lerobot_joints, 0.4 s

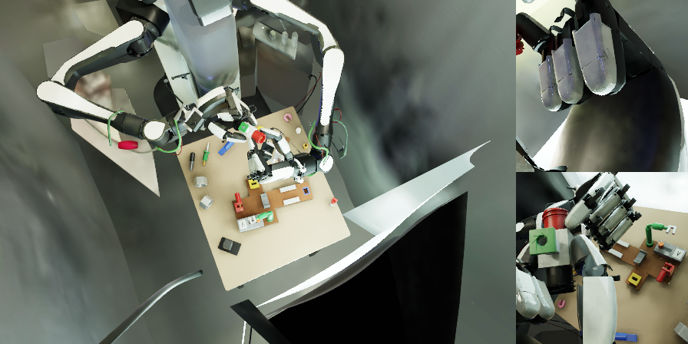R joints 2 -41 38 -88 50 -59, 346 4 333, 49 54 -69, 53 -80 -26, 31, tips 43 101 66, 46 45 72, 22 75 5, 35 74 -9, 46 75 -28. L joints 28 -87 100 41 -80 -93, 373 22 332, -48 2 87, 42 -87 25, 28, tips 39 -100 72, 39 -45 74, 22 -73 14, 36 -74 -2, 51 -73 -16. Camera 766 -135 1452, -26 10 -96, 37 93 0
{"right_j1.pos": 2.2, "right_j2.pos": -41.0, "right_j3.pos": 37.7, "right_j4.pos": -88.5, "right_j5.pos": 50.4, "right_j6.pos": -58.6, "right_grip.pos": 33, "right_thumb_x.pos": 43.3, "right_thumb_y.pos": 101.4, "right_thumb_z.pos": 65.9, "right_index_x.pos": 45.8, "right_index_y.pos": 44.8, "right_index_z.pos": 72.2, "right_middle_x.pos": 21.8, "right_middle_y.pos": 74.6, "right_middle_z.pos": 5.2, "right_ring_x.pos": 35.1, "right_ring_y.pos": 74.4, "right_ring_z.pos": -8.8, "right_little_x.pos": 46.2, "right_little_y.pos": 74.6, "right_little_z.pos": -28.1, "left_j1.pos": 27.6, "left_j2.pos": -87.2, "left_j3.pos": 100.4, "left_j4.pos": 40.7, "left_j5.pos": -79.6, "left_j6.pos": -92.9, "left_grip.pos": 30, "left_thumb_x.pos": 39.1, "left_thumb_y.pos": -100.1, "left_thumb_z.pos": 72.1, "left_index_x.pos": 39.3, "left_index_y.pos": -45.3, "left_index_z.pos": 74.4, "left_middle_x.pos": 22.0, "left_middle_y.pos": -73.2, "left_middle_z.pos": 13.8, "left_ring_x.pos": 35.5, "left_ring_y.pos": -74.0, "left_ring_z.pos": -1.8, "left_little_x.pos": 50.5, "left_little_y.pos": -73.1, "left_little_z.pos": -16.0}

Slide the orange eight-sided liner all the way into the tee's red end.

{"right_j1.pos": 2.2, "right_j2.pos": -41.0, "right_j3.pos": 37.7, "right_j4.pos": -88.4, "right_j5.pos": 50.4, "right_j6.pos": -58.8, "right_grip.pos": 19, "right_thumb_x.pos": 43.3, "right_thumb_y.pos": 101.4, "right_thumb_z.pos": 65.9, "right_index_x.pos": 45.8, "right_index_y.pos": 44.8, "right_index_z.pos": 72.2, "right_middle_x.pos": 21.8, "right_middle_y.pos": 74.6, "right_middle_z.pos": 5.2, "right_ring_x.pos": 35.1, "right_ring_y.pos": 74.4, "right_ring_z.pos": -8.8, "right_little_x.pos": 46.2, "right_little_y.pos": 74.6, "right_little_z.pos": -28.1, "left_j1.pos": 27.6, "left_j2.pos": -87.2, "left_j3.pos": 100.4, "left_j4.pos": 40.7, "left_j5.pos": -79.6, "left_j6.pos": -92.9, "left_grip.pos": 17, "left_thumb_x.pos": 39.1, "left_thumb_y.pos": -100.4, "left_thumb_z.pos": 72.1, "left_index_x.pos": 39.3, "left_index_y.pos": -45.2, "left_index_z.pos": 74.4, "left_middle_x.pos": 22.0, "left_middle_y.pos": -73.2, "left_middle_z.pos": 13.8, "left_ring_x.pos": 35.5, "left_ring_y.pos": -74.0, "left_ring_z.pos": -1.8, "left_little_x.pos": 50.5, "left_little_y.pos": -73.1, "left_little_z.pos": -16.0}
